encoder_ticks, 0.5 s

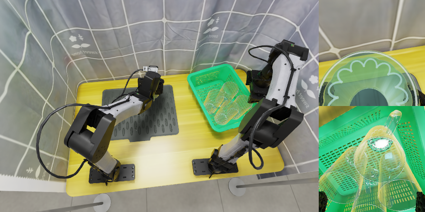R joints -32 97 96 -86 -2 68, 266 -386 210, 7 1 -100, -98 18 -7, 88. L joints -33 95 52 8 -21 -13, 409 30 136, 83 -13 -55, -16 -99 -1, 72. Camera -93 28 839, 45 -3 -89, -7 -100 0
1683,3146,3139,1069,2023,2820,88,1668,3128,2636,2138,1808,1896,72

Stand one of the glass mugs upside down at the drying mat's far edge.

1678,3160,3130,1062,2051,2829,87,1665,3127,2634,2174,1794,1894,60
